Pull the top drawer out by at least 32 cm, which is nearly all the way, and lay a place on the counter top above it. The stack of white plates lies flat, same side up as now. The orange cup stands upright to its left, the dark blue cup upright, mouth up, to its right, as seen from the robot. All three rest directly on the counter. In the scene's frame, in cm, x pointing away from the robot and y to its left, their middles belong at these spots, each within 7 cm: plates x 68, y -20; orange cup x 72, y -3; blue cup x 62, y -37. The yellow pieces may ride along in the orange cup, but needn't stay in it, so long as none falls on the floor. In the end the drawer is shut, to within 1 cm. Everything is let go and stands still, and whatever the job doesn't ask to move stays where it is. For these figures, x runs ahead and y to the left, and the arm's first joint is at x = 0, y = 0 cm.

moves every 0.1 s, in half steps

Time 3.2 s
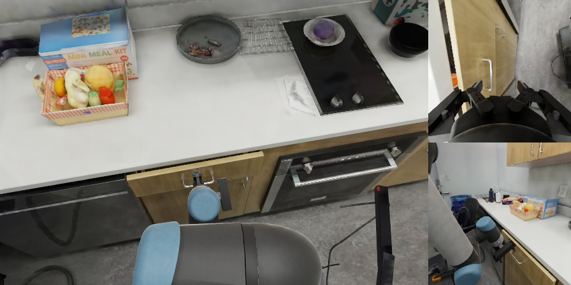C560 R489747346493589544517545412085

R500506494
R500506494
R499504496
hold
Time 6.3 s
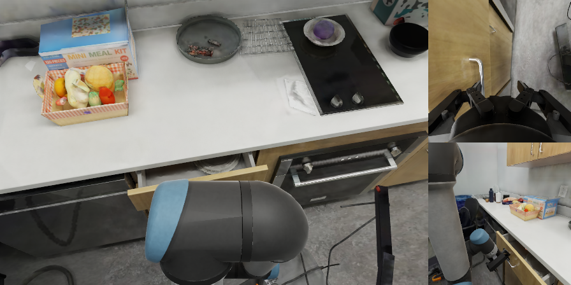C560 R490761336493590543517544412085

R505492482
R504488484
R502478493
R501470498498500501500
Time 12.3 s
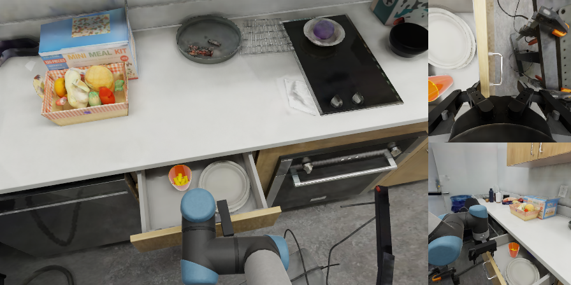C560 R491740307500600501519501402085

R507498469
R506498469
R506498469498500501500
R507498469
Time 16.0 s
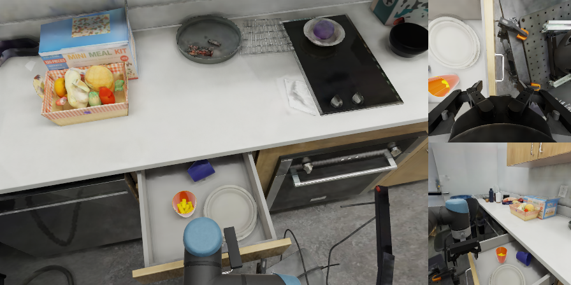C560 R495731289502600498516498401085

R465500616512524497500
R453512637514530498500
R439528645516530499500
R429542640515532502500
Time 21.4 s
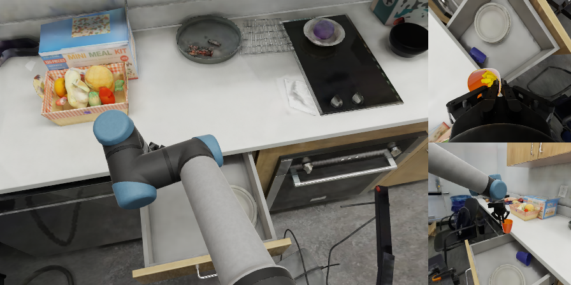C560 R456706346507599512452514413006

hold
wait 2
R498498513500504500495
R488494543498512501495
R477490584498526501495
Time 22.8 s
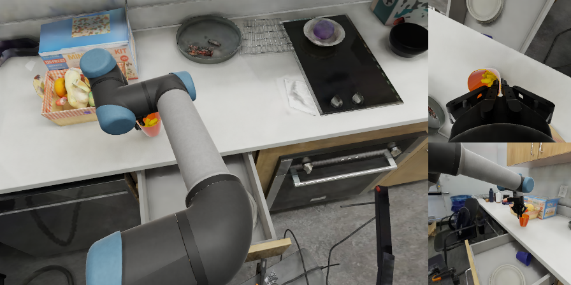C560 R444705385511599508420514442006

R502508499
R502506501
R502506501
R502506501
R500504500
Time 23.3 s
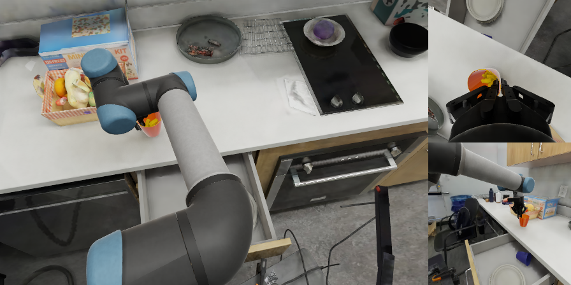C560 R444705385511599508420514442006

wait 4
R500508500
R500516500
R500520500
R500518500
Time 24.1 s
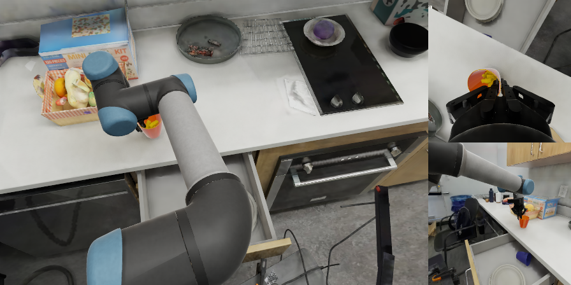C560 R444707385511599508420513442006

R500514500
R500514500
R502510499
R501506498
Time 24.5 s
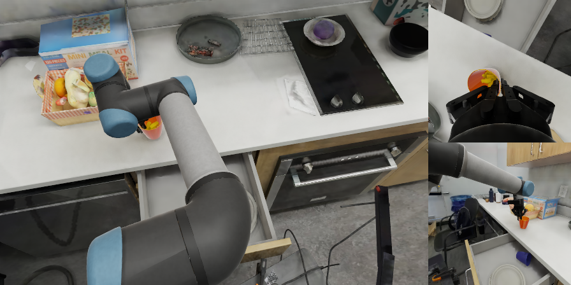C560 R444709385511599508420513442006

hold
hold
R500502500500500500535
R499502498500500500535
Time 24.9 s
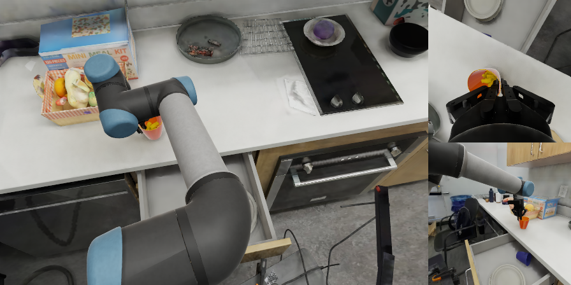C560 R445710385511599507420513442012

R500490500502500499534
R500480500502500499522
R500470500500500500509
R498468499
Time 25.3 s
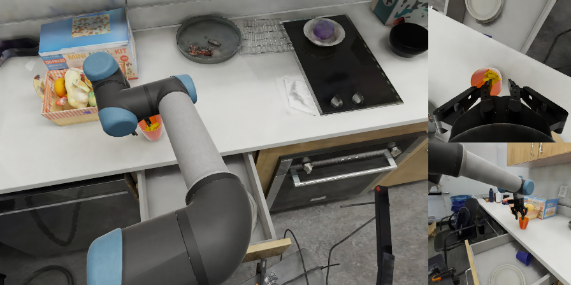C560 R445707385512599507420514442040

R498464501
R498464501
R498464501
R498464501
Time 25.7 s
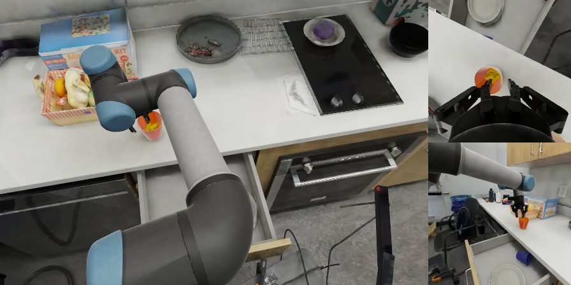C560 R445703385512599507420513442040

R499472502
R499482502
R498490501
R498490501
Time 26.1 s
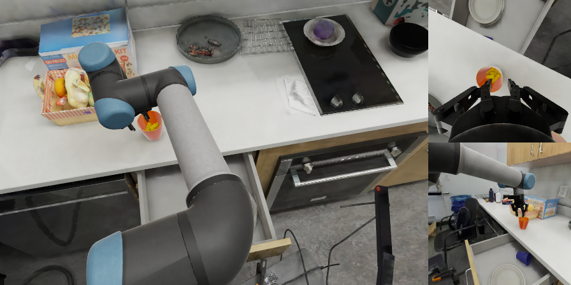C560 R445701385511599507420513442040

R498490501
R498494501
hold
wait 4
R515504481503502497500
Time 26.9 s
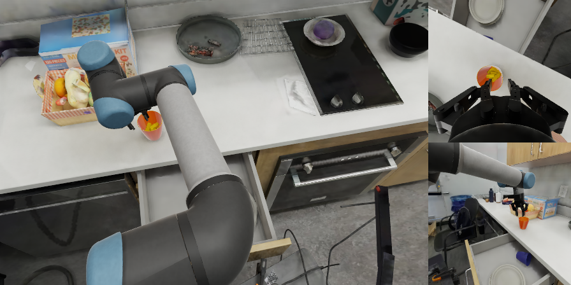C560 R445700385511599508420514442040

R547514440505508490500
R575524401509512483500
R570524404508512483500
R538514445503506491500
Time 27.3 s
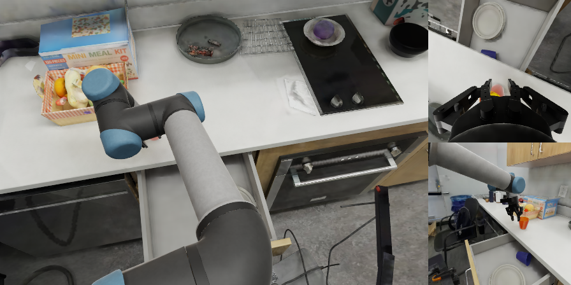C560 R455703370521597511418523448040

R510504485
hold
R502504499
R502504499
R502504499
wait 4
R505514496501502498500
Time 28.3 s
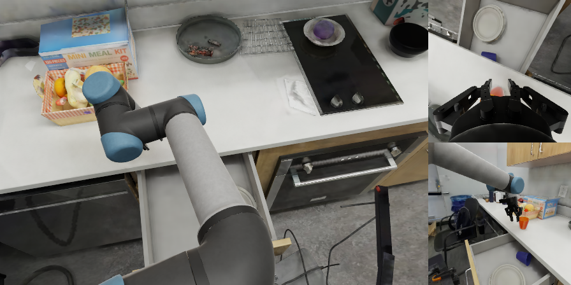C560 R456704369521597511418524448040

R518540484502504493500
R536578466505510488500
R554610444507514481500
R571628423510518476500
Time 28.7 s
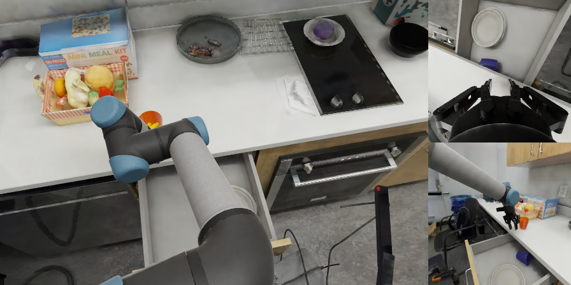C560 R464718362530595512417532455040

R584632402510518472500
R591626386512520471500
R593612377515518473500
R590590375515516475500
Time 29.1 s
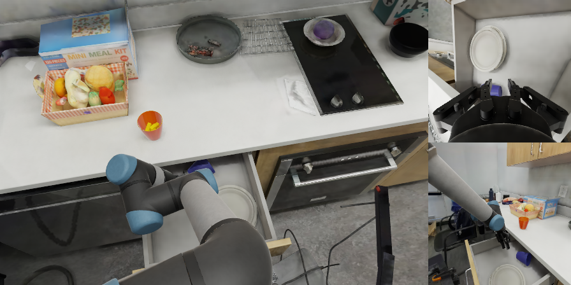C560 R481740342548586515420550468040

R581568386512512478500
R565544408509510483500
R541526440507506490500
R517510472505502494500
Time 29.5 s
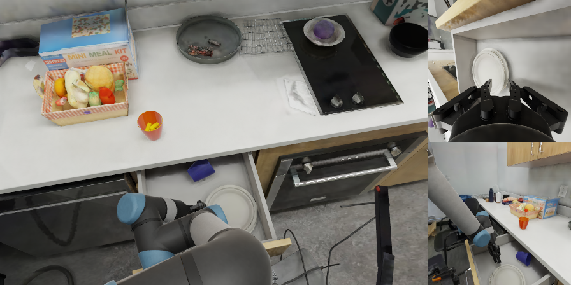C560 R492748326557580517423560476040

R502502493
hold
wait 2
R502512501
R505520503
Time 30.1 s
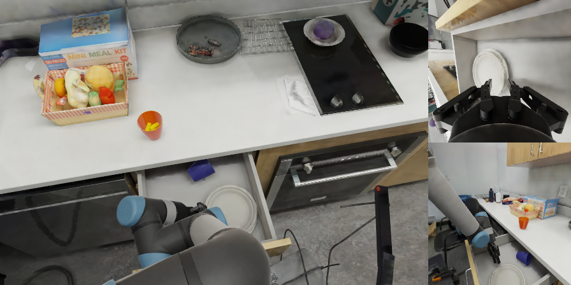C560 R492749326558580518424560476040

R507528502
R508526500
R508528500
R506528500
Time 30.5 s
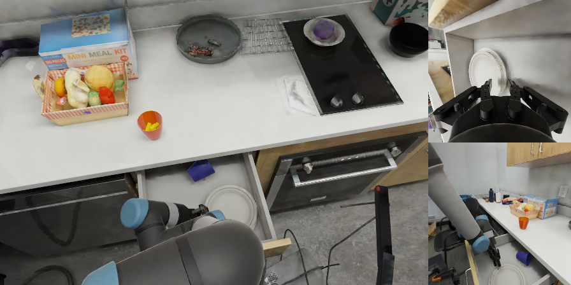C560 R493754326557580518424560476040

R504524501
R506520500
R507518502
R509518502
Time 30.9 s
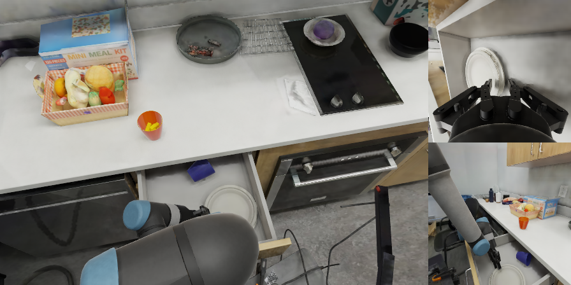C560 R493758327557580518424560476040

R506510500
R504504501
hold
hold
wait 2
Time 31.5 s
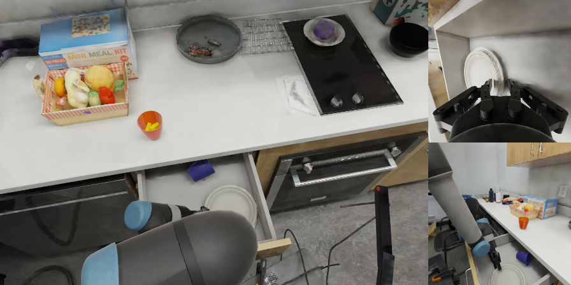C560 R494759327558580518424560476040

R502500499500502500460
R502500499500502500460
R496490499500500500462
R487482498500500500473
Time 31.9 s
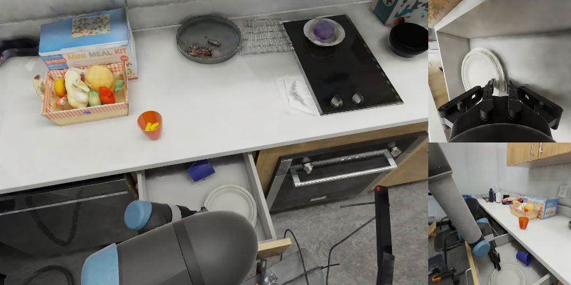C560 R494758326558580517424560476027

R487472498500500500473
R492468500500500500473
R497464503
R497468503
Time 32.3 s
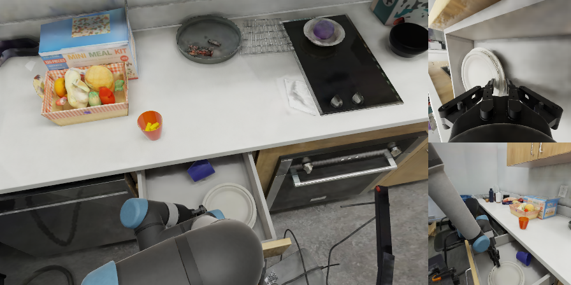C560 R493753326558580517424560476027

R497480503
R497490503
R497496503
R497496503
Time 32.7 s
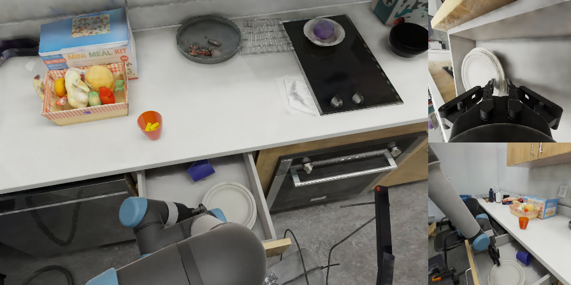C560 R493752326558580517424560476027

hold
hold
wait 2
R496478507501496502490
R491426528501486502490
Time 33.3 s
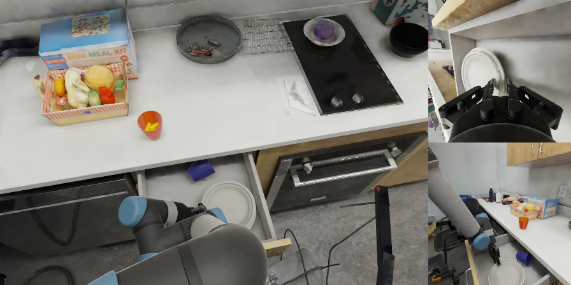C560 R492749327557580518424560475027

R487358548501472502490
R490314551500464500490
R494314537500466500490
R499366519499476498490
